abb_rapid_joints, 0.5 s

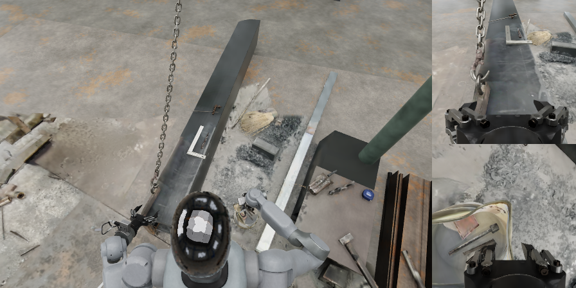R joints -33 48 -23 95 -42 -24 -63, 461 -186 -79, 29 9 -95, 90 30 30, 44. L joints 108 -82 -74 -137 -13 35 45, 303 331 156, 79 -21 -57, -25 -97 1, 97. Camera -105 -39 1382, 56 3 -82, 6 -100 0
T_ROB_R: MoveAbsJ [-32.5,47.7,-23.4,95.3,-42.3,-23.7,-63.2], vmax, fine, tool0;
T_ROB_R: g_MoveTo 43.7;
T_ROB_L: MoveAbsJ [108.4,-82.0,-74.5,-136.6,-12.9,35.4,45.5], vmax, fine, tool0;
T_ROB_L: g_MoveTo 96.6;

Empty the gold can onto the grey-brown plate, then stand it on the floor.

T_ROB_R: MoveAbsJ [-34.5,50.9,-21.2,91.2,-44.8,-20.8,-62.4], vmax, fine, tool0;
T_ROB_R: g_MoveTo 0.0;
